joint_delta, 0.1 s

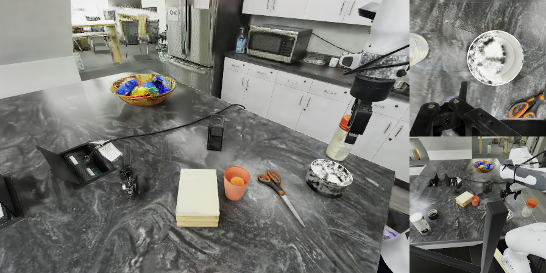R joints 1 -46 -4 -149 -6 99 -2, 286 -38 204, -9 -5 -99, 0 100 -5, 88. Camera 387 567 496, 43 -70 -57, -84 -55 4

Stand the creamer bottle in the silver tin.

R479487464495472508461500
